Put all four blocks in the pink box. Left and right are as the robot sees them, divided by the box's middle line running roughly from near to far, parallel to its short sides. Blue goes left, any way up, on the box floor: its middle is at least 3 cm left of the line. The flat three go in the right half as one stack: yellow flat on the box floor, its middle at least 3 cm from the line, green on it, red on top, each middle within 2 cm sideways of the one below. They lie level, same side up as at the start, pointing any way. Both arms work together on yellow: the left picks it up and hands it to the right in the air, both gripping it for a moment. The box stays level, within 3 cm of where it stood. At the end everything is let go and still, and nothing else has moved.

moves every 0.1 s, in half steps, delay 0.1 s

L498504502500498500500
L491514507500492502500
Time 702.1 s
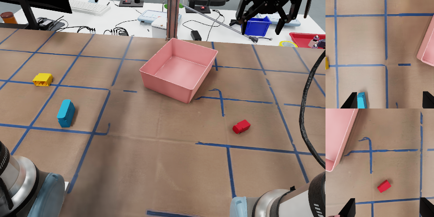C547 R571569386509600504599491488088 L439562418503599511599498490087

L480532517499484506500
L465554528499472510500
L448578539500460514500
L435598548500448520500
L422618554503438524500
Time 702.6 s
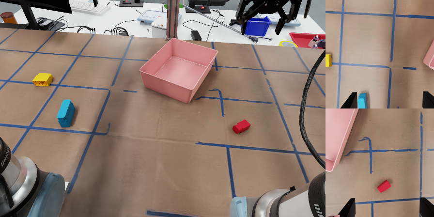C547 R571569386509600504599491488088 L435569422497599511600503503087

L410632555505428528500
L400644555508422529500
L391654550512416533500
L385660544516412534500
L382662537521408536500
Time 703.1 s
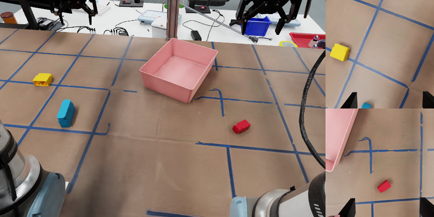C547 R571569386509600504599491488088 L421590430478597509590517541087

L378660527525408537500
L379656519531408539500
L382650508533410540500
L387642498537414540500
L392630489539418540500
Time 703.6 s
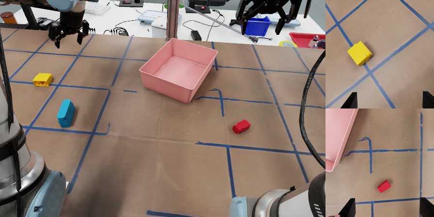C547 R571569386509600504599491488088 L404611433457590507560523577087

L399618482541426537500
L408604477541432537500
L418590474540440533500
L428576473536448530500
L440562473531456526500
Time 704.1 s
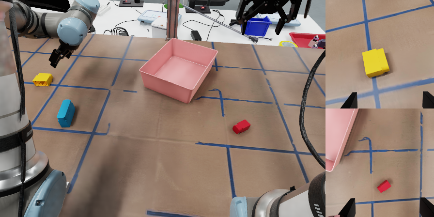C547 R571569386509600504599491488088 L389630431437578504519511597087

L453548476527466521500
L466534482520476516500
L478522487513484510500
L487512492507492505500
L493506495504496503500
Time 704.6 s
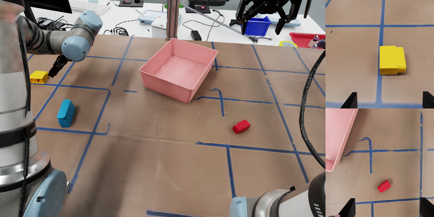C547 R571569386509600504599491488088 L383635428430571502505501600087

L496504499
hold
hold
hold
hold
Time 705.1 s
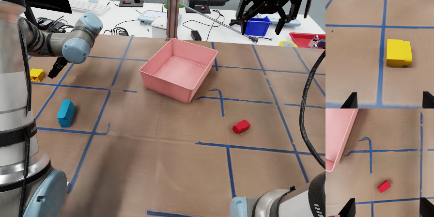C547 R571569386509600504599491488088 L383636428429571503504500600087

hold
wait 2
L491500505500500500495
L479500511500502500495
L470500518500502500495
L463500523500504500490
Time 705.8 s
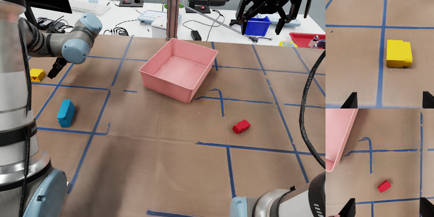C547 R571569386509600504599491488088 L381636428429570503504500600085

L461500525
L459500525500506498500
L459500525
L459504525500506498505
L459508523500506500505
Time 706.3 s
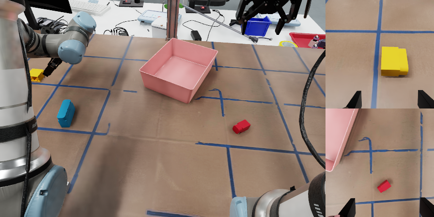C547 R571569386509600504599491488088 L375636432430571504506500600077

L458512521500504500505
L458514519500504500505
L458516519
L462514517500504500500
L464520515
